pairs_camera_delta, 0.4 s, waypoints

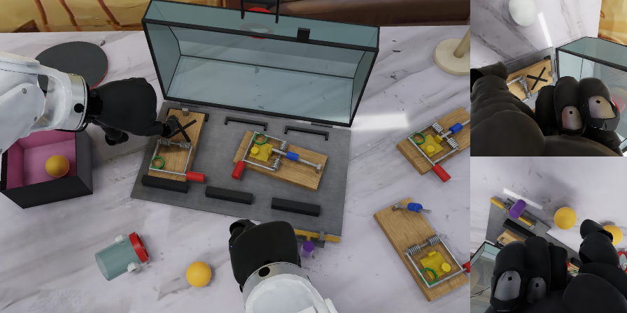R 40 154 631, 3 48 88, -20 86 -46, 55, tips -69 -99 192, -58 -167 207, -50 -116 104, -25 -109 113, -14 -107 107. L -159 -67 739, 1 19 98, 94 -33 5, 67, tips -41 97 214, -26 175 219, -23 116 122, -2 109 119, 11 106 111. Camera 698, -4 -48 -88

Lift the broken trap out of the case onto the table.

R: rotation rx=+0.1 ry=+0.1 rz=+0.0 grip=+4 thumb thumb_x=+1 thumb_y=-1 thumb_z=+0 index index_x=+0 index_y=+0 index_z=+0 | L: position x=+22 y=+7 z=-12 rotation rx=+4.7 ry=+4.1 rz=+13.0 grip=+4 thumb thumb_x=+0 thumb_y=+0 thumb_z=+0
